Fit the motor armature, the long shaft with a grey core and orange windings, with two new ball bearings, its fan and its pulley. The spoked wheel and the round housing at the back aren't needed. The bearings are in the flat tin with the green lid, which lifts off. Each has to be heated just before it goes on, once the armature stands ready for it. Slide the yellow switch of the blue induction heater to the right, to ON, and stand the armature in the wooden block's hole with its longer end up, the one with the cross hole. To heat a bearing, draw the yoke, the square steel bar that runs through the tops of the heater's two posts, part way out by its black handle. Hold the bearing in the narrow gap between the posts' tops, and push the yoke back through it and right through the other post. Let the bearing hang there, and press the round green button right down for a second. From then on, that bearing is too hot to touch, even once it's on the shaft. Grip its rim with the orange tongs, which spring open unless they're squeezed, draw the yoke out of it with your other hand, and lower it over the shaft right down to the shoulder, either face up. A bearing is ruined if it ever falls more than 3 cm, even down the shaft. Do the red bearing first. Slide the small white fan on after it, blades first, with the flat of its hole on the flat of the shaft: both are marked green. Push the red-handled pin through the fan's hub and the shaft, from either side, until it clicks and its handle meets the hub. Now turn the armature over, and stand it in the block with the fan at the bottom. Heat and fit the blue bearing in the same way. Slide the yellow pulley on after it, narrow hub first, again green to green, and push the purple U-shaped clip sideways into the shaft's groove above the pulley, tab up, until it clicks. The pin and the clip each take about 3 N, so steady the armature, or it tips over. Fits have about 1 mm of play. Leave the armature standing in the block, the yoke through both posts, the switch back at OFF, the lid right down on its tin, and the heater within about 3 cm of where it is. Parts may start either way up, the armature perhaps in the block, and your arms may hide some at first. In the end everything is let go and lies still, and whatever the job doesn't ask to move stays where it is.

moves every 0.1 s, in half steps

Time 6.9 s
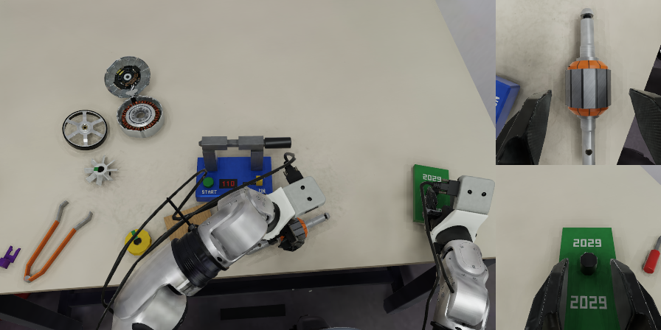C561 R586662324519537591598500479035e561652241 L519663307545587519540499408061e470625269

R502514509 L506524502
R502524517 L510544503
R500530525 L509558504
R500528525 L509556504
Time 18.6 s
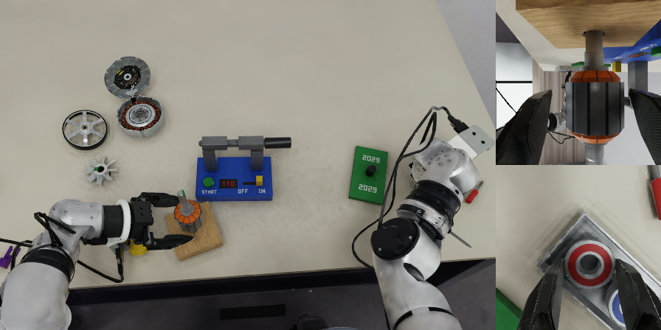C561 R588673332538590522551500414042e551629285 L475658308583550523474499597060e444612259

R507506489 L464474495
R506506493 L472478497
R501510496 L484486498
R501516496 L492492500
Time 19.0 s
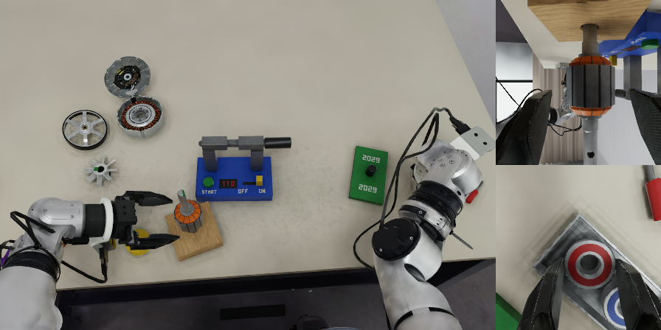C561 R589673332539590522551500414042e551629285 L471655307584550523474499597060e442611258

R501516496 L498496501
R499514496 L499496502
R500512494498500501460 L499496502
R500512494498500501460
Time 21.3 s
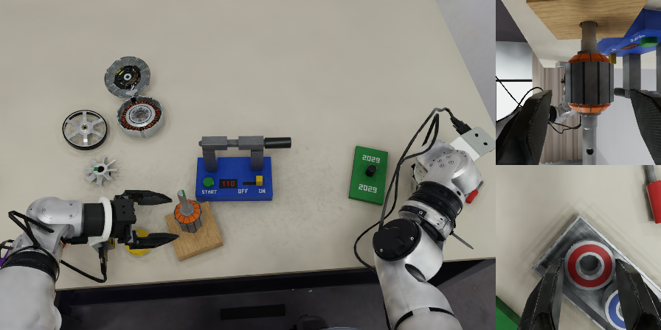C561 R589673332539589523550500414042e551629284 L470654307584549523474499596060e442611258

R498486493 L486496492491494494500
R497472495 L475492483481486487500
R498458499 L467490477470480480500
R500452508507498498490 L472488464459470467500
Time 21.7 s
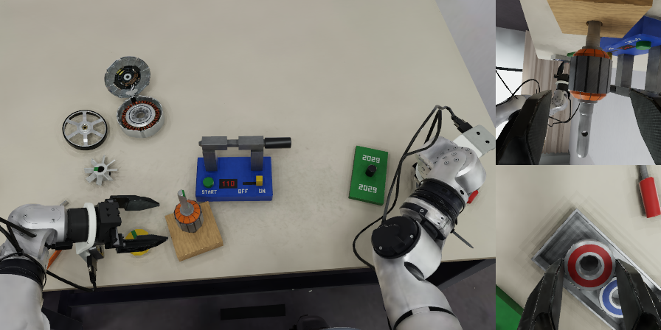C561 R589670331538590521551499414042e551629285 L466652305585546526465512593060e440609255

R501454511511494497490 L482486458453464459500
R494462517521482489490 L497488456448458453500
R486466523531472485490 L513492458447458451500
R467468524542454480490 L529494460447458449500
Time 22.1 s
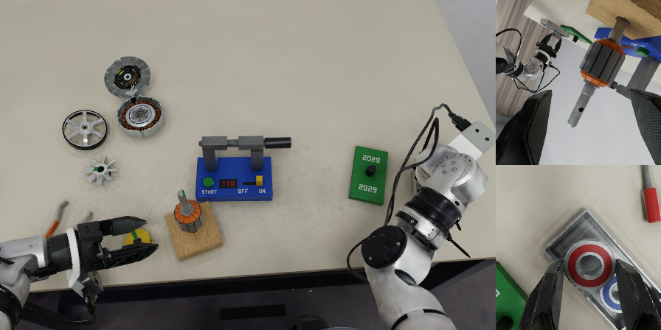C561 R587667332539586534561504421042e549634281 L464649298587532538451547573060e435606247

R454460525551442478490 L539494462447458449500
R424458524553430481490 L554496468445458449500
R405452523553424487490 L562496475443460450500
R386454516550420498490 L573494482440460451500
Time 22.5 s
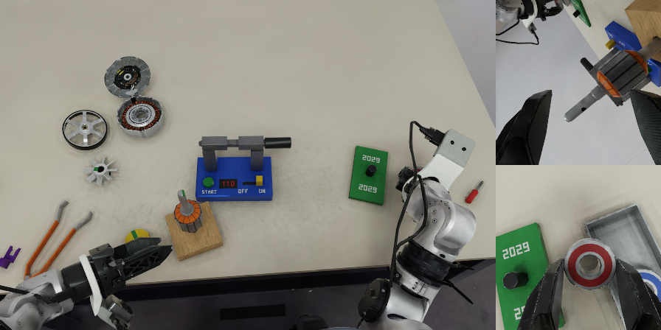C561 R576665332525570567587514452042e551646268 L471647294582522553453578541060e432603239

R380456508548420506490 L580492488438462451500
R371456502545422518490 L590488496438462453500
R372454494543424524490 L594484506437464455500
R370452483539426533490 L595482514437464457500
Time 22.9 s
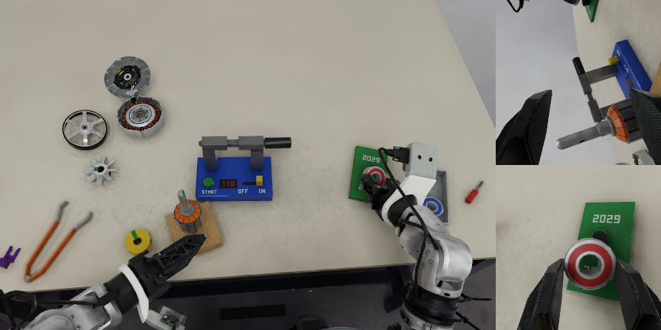C561 R554662330483554583596530501042e557651255 L485645295574523564471596499060e432602239

R373452473538428537490 L598480521436464459500e507520531
R379446465536432544490e527500459 L598480528433464462500e514528549
R383444455535434548490 L595478533435464463500
R386436444530436553490 L578480533444468469500
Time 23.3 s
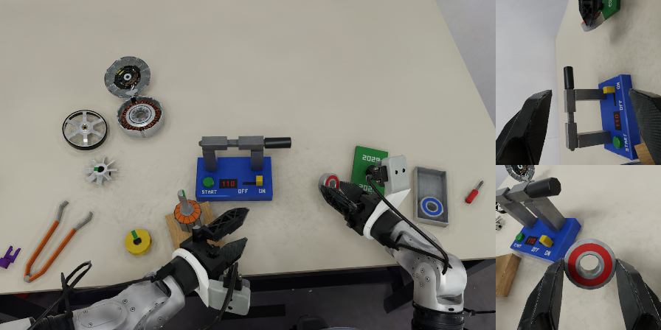C561 R532655323438529573575549545042e561651248 L502641301566532568496592460060e435606247

R390432436527438555490 L560488530453470473500
R406432439522448551490 L535494524470478480500
R419438444515458545490 L525496517481486485500
R447450459510472534490 L509494513494492490500
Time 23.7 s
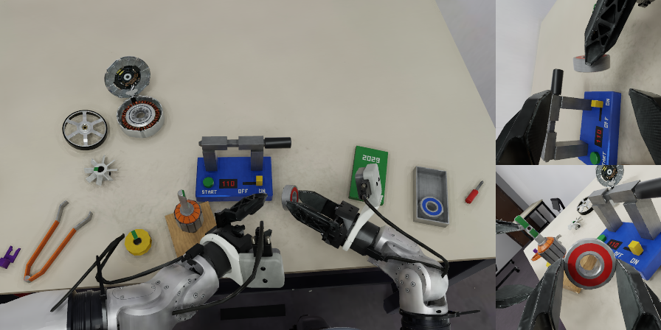C561 R515646313414501551541560568042e559652246 L508641305561539569511582444060e440609255

R466462473506482524490 L507494504500498494500
R487472488507492514490 L504494501
R497480497504498507490 L507494498
R503484503505502503490 L507494498
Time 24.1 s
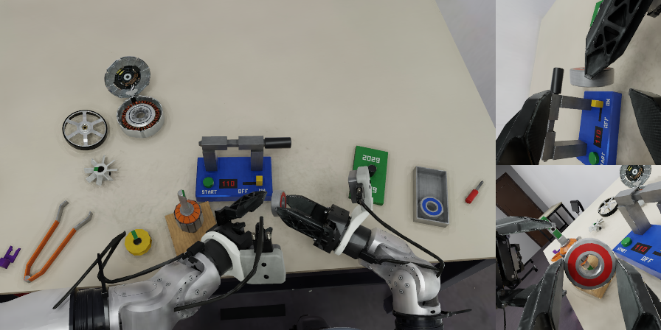C561 R512644310411494545532562571042e558652246 L508641305560539570513581443060e440609256

R505486503 L507494498
R505488503 L507494498
R505488503 L505494497
R505490503 L503496497
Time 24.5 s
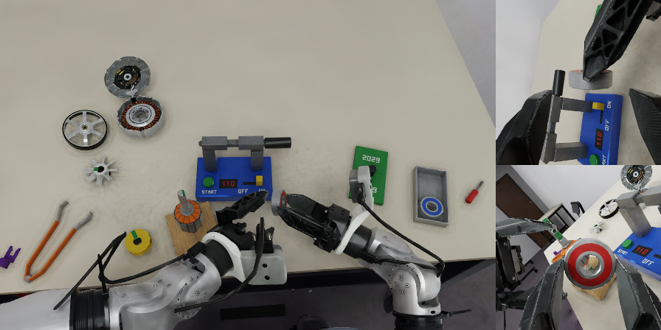C561 R512643310411493546532561572042e558652246 L509641305561538570513582444060e440610256

R503494503 L502498499
R501496502
hold
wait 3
L504504509
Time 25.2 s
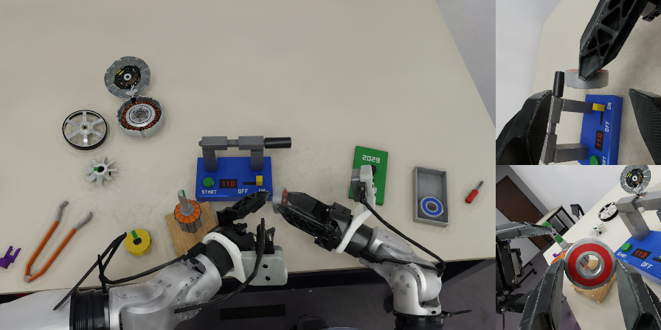C561 R512642310412492547533561572042e557652246 L509640305561537569513582444060e440610256

L508506517
L520512528499500502500
L524516535
L522516535
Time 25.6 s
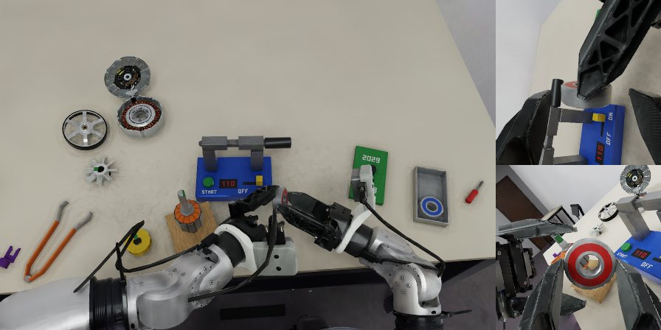C561 R512642310412492547533561572042e557652246 L513643309562538569513582444060e444612259

L515512531
L508506518
L502502509
L497500503501500502460
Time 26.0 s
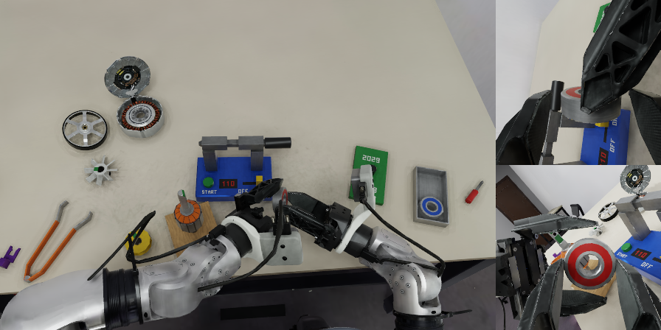C561 R512642310412492546533561572042e557652246 L514644312561538570513582444054e446613261

L500500500501502502460
L500500500501502502460
L500500500501502502460
L500500500499500502460
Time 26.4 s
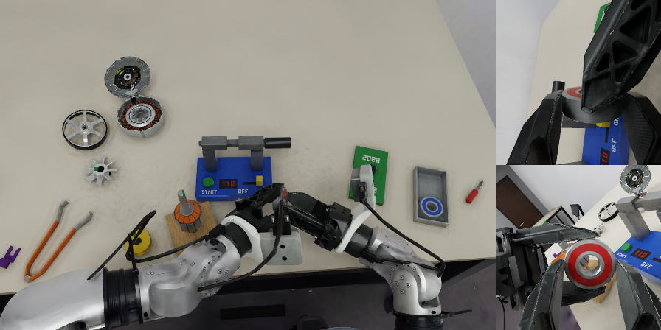C561 R512642310412492547533561572042e557652246 L514644312561538570513582444042e446613262

L500500500499500502460
hold
hold
hold
hold
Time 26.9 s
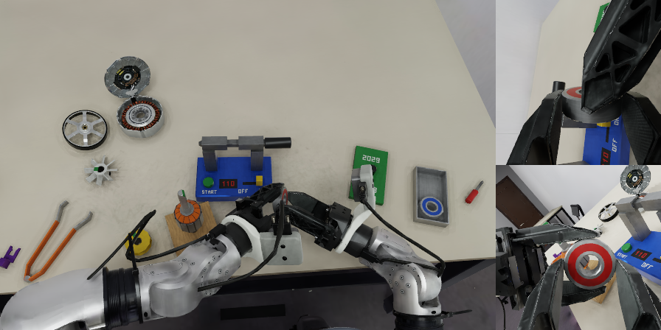C561 R512642310412492547533561572042e557652246 L514644312561538569512582445042e446613262

R501502498500498500514
R501502498500498500514
R500502500500500500513
R501502502
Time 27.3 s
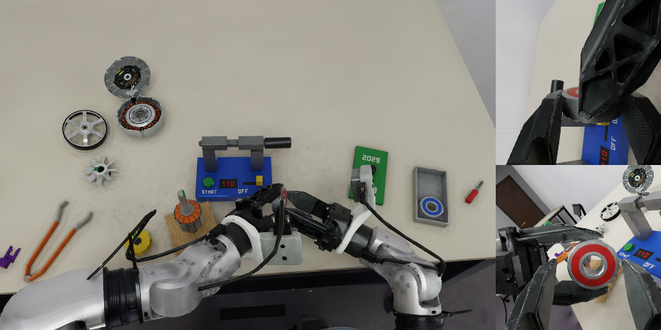C561 R512642310411492546532561573055e558652246 L514644312561539569512582444042e446613262

R501502502
hold
R512502495
R523504490
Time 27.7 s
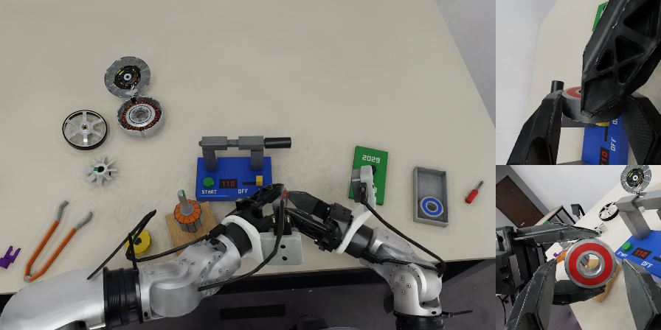C561 R513642310412493546533561572055e558652245 L514644312561539569512582444042e446612262

R543504478498500501483
R553498470497500503483
R546488473490502508489 L496492507498500501490
R534480480482504512500 L492486514497498505490
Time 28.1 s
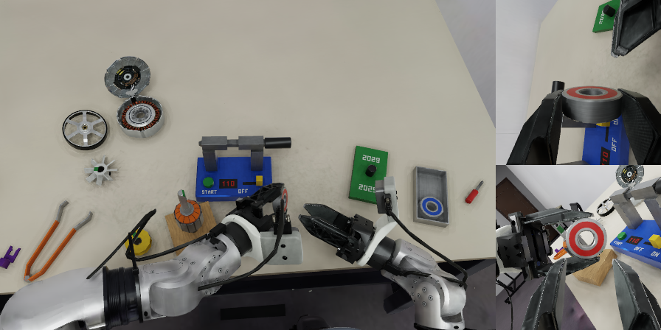C561 R521643306412493548533565569038e562651241 L514643312561539569511582444042e446611262

R526476494466504520500 L481472534491496512490
R528476503452504527500 L470462552485492519490
R522484520442502532500 L450460574477488525490
R518496534437500535500 L436466589470484529490
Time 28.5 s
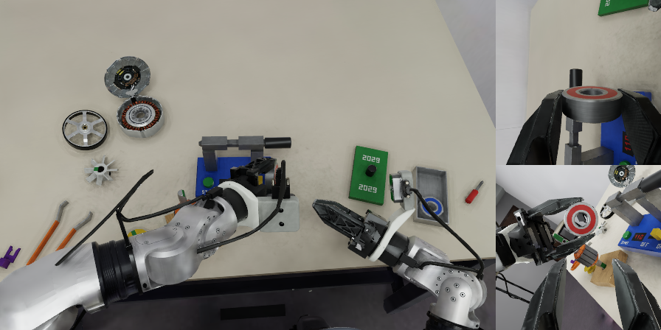C561 R525639309415495553524585547038e560651246 L510637321553553566502577437042e448604264

R505510551440502532500e500494549 L430488585466482528490
R497516561447506528500e502490542 L430506579465482524490
R479530588454518525500 L433534561466482520490
R463536610459528524500 L436542549471482517490
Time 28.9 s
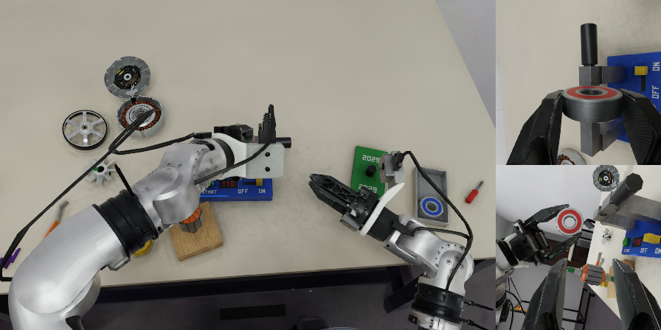C561 R523642322420498559511598519038e557651255 L501640333540572557498563422042e455599268

R458544607465532522500 L450536534480486511490
R461548593471532517500 L461526523487490509490
R471538563480524513500 L474516512493494504490
R478524544487516511500 L482508506497496503490
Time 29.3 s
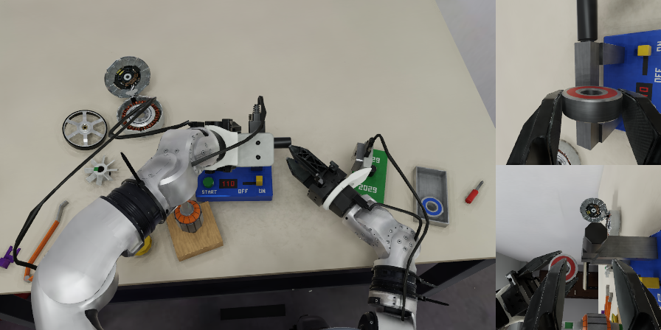C561 R517649336431500573502600501038e548651260 L496644336535577553499557418042e458600270

R488512522493506504500 L486502505
R491502510 L489502503
R494496500 L489502503
R494494500 L489502503
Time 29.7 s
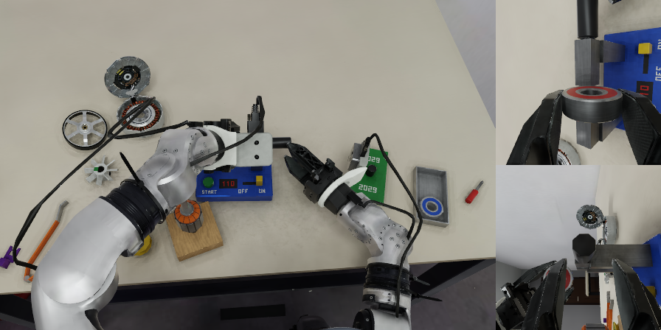C561 R517651338433502575501600498038e547650261 L496644336535577553499557418042e458601270

R494492500 L491500502
R494492500 L494500500
R494494498 L496500501
R496496499
